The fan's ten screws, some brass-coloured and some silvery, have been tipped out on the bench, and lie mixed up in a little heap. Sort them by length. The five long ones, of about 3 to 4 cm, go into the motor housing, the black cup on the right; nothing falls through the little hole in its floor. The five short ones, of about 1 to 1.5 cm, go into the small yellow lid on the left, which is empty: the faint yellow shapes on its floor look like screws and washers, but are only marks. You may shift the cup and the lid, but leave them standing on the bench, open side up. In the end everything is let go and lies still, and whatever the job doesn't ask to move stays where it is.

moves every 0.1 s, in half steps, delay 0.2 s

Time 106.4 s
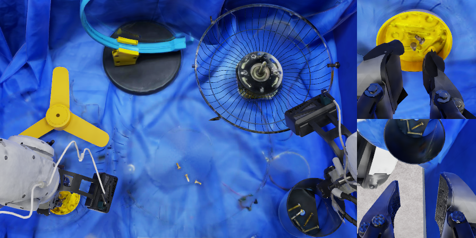C574 R564695276498600500589502546035e573566234 L442745280499600500477499403016e428606268

hold
L511502511502502502500e508504503
L548510536505504505500e529518512
L603520561507508507500e560540520
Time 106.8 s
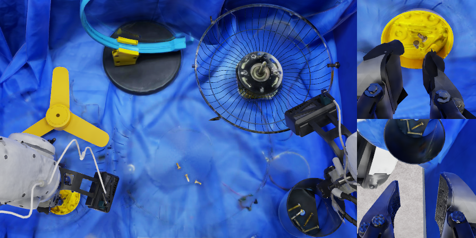C574 R564695276498600500589502546035e573566234 L443744281499600500476499403016e430605268

L662524562507512507500e582558522
L708520544506510503500e595570518
L735512509499506496500e598574508
L724502478493504491500e591568499
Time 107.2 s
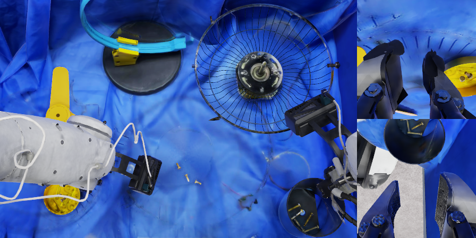C574 R564695276498600500589502546035e573566234 L465748291494600505471503404016e441613271

L684496462491502491500e571556493
L615494468493500493500e545536494
L546498486e519516496
L506500499
